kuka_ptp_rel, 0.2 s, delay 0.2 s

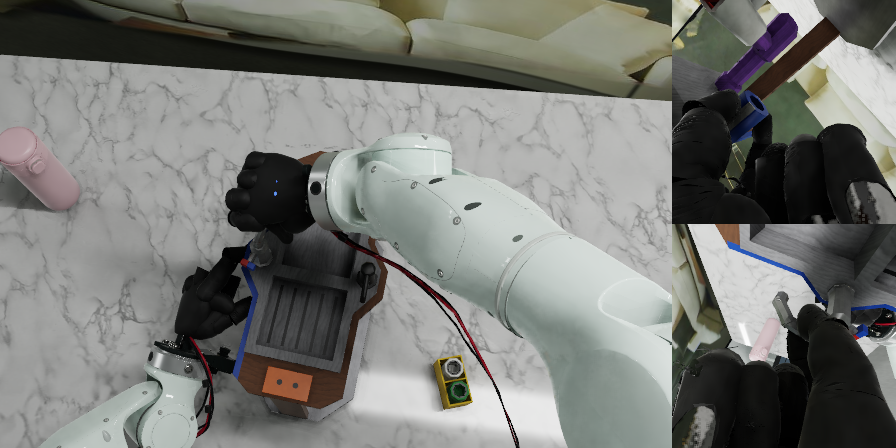R joints 42 -86 -60 -89 5 -25 -29, 453 78 322, -31 16 -94, -46 -89 0, 5, tips 25 -141 180, 15 -154 178, -10 -138 116, 10 -132 107, 20 -121 92. L joints 85 -47 -35 -95 7 -9 51, 431 91 166, 34 -92 18, 94 35 -1, 22, tips 0 137 191, 2 170 195, -10 135 108, 3 134 100, 19 124 93. Camera 168 -31 1122, 34 3 -94, 8 -100 0

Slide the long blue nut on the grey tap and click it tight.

R: GRIP(0.0)
L: PTP_REL {A1 0.05, A2 0.40, A3 -0.14, A4 -0.86, A5 -0.19, A6 0.50, A7 -0.14}
L: GRIP(0.0)
